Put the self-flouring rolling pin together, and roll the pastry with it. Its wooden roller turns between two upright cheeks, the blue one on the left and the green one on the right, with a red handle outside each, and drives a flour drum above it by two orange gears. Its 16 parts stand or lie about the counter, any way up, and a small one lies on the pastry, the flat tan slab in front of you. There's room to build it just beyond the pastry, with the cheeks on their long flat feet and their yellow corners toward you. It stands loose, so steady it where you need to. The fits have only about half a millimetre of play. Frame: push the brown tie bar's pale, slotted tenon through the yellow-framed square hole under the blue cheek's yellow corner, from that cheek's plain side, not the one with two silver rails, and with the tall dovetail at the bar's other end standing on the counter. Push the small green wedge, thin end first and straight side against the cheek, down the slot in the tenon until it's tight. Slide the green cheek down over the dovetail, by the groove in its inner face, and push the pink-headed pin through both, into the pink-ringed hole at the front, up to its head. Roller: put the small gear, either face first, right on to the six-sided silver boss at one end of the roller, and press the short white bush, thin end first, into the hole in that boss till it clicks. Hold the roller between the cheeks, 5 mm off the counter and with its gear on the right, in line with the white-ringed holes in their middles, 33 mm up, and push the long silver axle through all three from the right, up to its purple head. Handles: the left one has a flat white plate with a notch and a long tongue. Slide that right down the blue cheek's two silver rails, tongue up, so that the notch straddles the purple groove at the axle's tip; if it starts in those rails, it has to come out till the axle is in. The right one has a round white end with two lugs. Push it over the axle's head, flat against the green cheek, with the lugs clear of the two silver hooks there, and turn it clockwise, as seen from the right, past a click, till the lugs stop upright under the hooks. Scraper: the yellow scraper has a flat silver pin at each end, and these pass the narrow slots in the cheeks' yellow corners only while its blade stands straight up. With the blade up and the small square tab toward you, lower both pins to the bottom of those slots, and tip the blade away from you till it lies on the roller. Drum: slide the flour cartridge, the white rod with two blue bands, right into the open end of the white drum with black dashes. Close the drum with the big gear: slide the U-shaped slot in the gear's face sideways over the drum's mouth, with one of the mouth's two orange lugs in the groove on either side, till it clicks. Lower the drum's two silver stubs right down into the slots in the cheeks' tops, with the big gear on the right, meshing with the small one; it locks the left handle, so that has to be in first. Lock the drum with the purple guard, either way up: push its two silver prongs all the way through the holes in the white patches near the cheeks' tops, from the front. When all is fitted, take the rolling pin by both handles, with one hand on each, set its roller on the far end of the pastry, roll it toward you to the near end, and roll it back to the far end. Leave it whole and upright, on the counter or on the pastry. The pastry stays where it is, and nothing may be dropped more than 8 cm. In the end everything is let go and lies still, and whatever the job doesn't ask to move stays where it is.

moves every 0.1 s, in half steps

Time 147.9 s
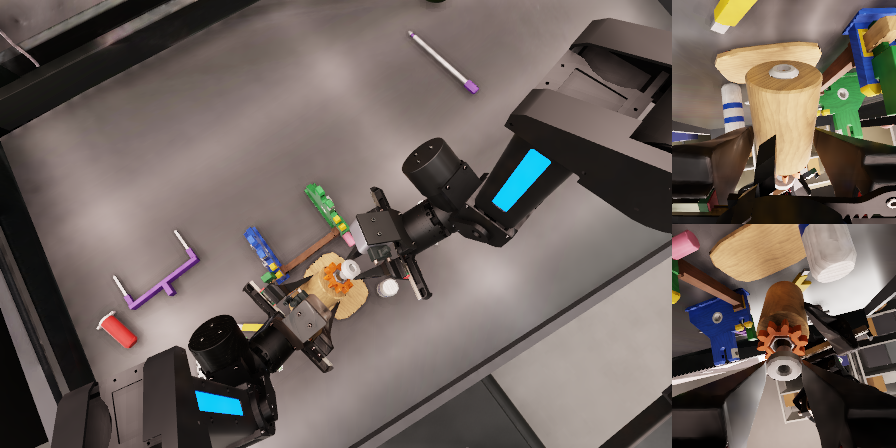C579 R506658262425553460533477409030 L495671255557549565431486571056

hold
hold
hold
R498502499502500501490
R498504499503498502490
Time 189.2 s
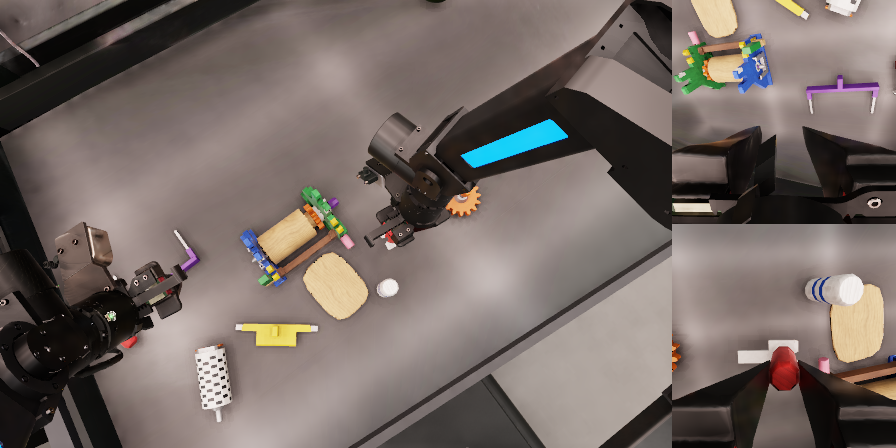C579 R526667276488597479420478444023 L446639255514593534418530452040

R458476494519410531490 L579556524479436437500
R459476492522410531490 L581554518472436440500
R458474489522410531490 L580554512468436442500
R458474489522412531490 L583552509464438444500
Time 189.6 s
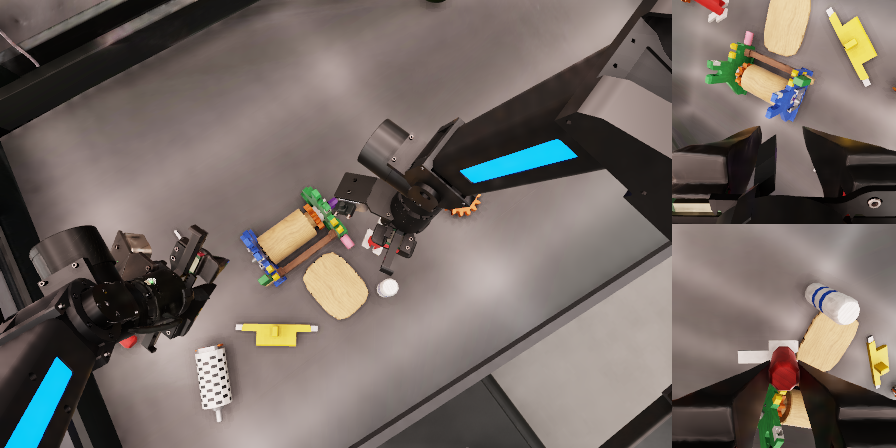C579 R520663274481597482467477409023 L461649259536589529458543420040

R457474488522412531490 L580552507460440446500
R458474486525410531490 L579550501455440447500
R458472486526410532490 L580548497451442449500
R457470484527412530490 L578546493447444451500
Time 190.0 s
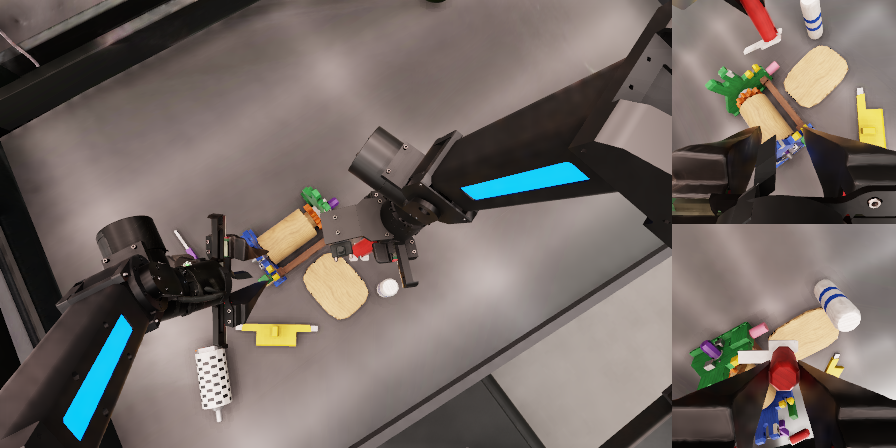C579 R514660272474595485523491403023 L476657262554581524503526404040

R457470484527412530490 L577546490443444453500
R457470481530412530490 L571540485442448457500
R460468480530412530490 L566536481444454461500
R458466479530412530490 L549528484454466471500
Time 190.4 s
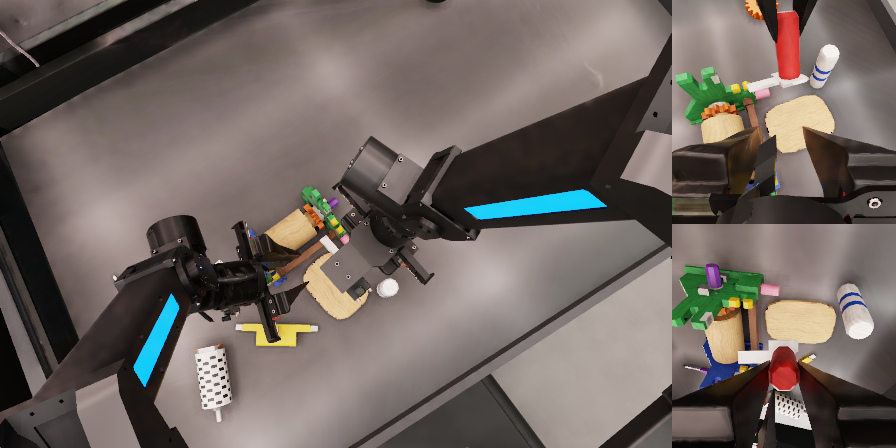C579 R508655269467593486570514430023 L488664261567572518534491407040

R459466478530414530490 L536522485465476479500
R462468474533414529490 L518512486478488489500
R461466471536414529490 L508506486488494493500
R462468474536416529490 L504506488492498497500
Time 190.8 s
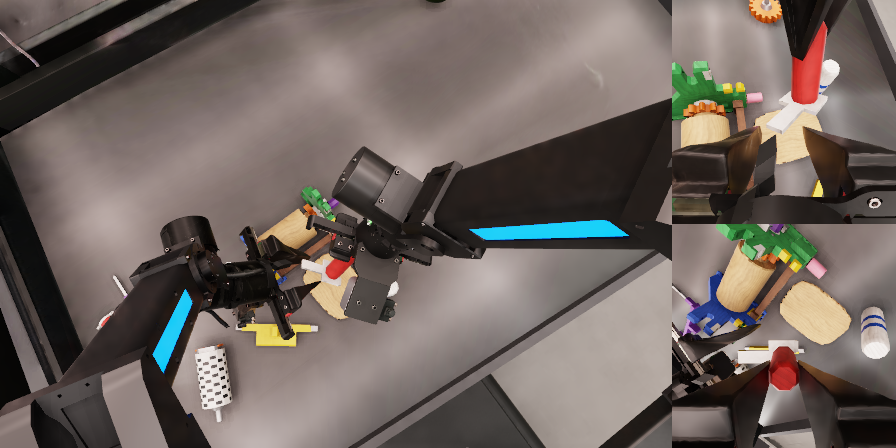C579 R502651265460591487591537480023 L491665261570570516541480411040

R462472474534420528490 L504506488494500498500
R468506479528436523490 L502506487494500498500
R470536480523448519490 L502506487494500498500
R480578483510468513490 L503504490
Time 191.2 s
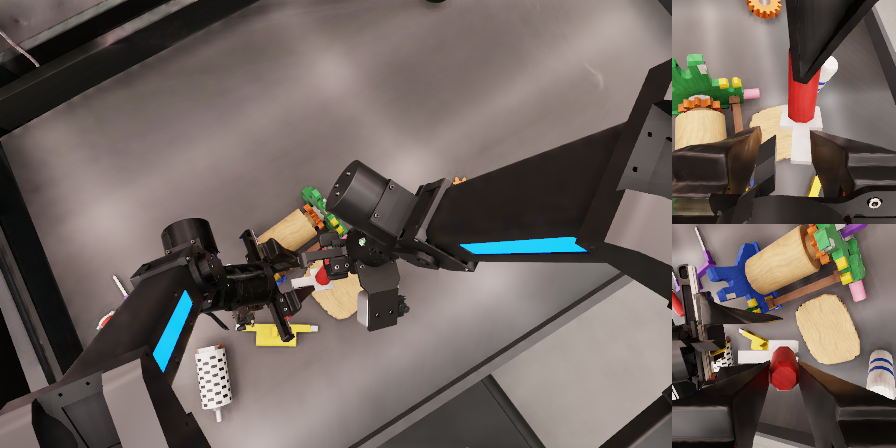C579 R498655264455588487586547520023 L490667259569571515541479411040

R487600488503482510490 L505498496
R489582484498490509490 L513490502500500493500
R490552487498494509490 L506496502
R489520494498498506490 L494504498
